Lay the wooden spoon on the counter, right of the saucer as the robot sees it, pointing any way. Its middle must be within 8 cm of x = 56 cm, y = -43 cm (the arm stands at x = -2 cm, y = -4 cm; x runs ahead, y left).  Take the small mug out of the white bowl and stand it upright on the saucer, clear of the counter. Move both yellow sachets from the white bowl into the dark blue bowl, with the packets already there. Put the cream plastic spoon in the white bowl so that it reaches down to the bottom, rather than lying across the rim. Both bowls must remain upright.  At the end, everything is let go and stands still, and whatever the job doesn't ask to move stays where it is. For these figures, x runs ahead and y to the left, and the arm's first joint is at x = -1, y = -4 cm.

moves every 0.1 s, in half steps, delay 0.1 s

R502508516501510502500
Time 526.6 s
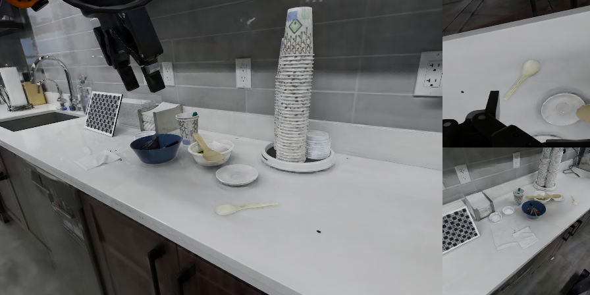C520 R470513352522597512435505576088e351441285

R505514529501520502500
R510530561504538505493
R517540586505552506493
R521550603505564509489
R529554610505570509495
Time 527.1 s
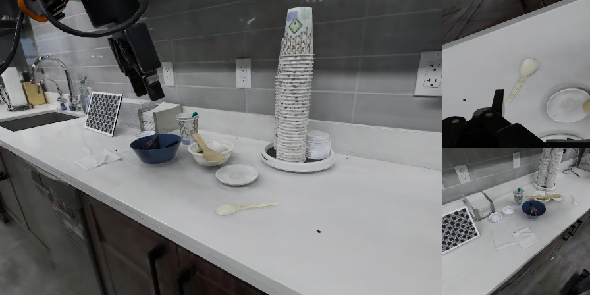C520 R470517360522597510449503586080e355439290

R536552612505574509491
R540552614506574511495
R540550614506576511491
R541550616507576512495
R541550618509576511491
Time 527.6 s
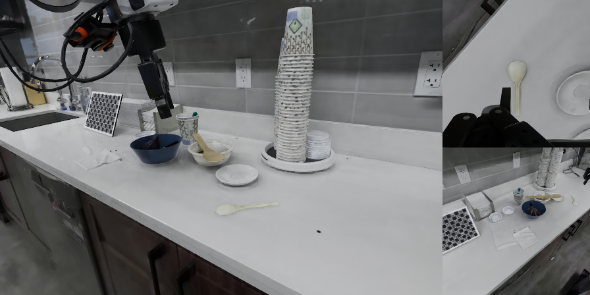C520 R472528380519598502492499600068e368435306

R539550620509576511494
R538552621509576511491
R538552621507576512495
R536552619506576511491
R535550621504576512495
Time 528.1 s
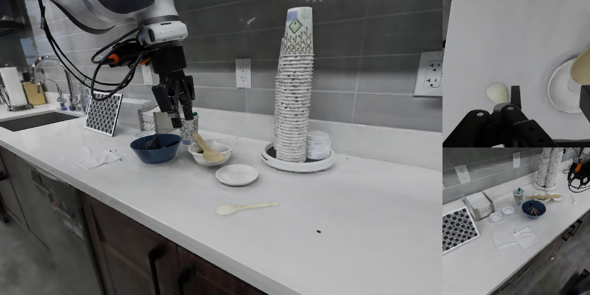C520 R476538401514599500538495592055e384437321

R531550619504574512491
R529550620503574513495
R528550618503574513490
R528550618503574513494
R526546612503570513492
